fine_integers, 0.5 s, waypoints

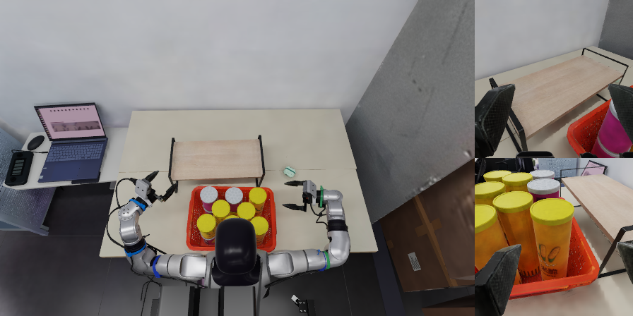R 256 -194 228, 19 95 -23, 98 -20 0, 80. L 293 252 310, 80 -59 -10, -59 -80 0, 81. Camera -129 11 1174, 50 -2 -86, -3 -100 1
25648,-19422,22765,-15410,-12664,-12161,8047,29309,25224,31038,19562,-6453,17746,8114

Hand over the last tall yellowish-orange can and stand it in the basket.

25730,-19671,23283,-15390,-12486,-12411,8114,29331,25226,31043,19394,-6490,17729,8180
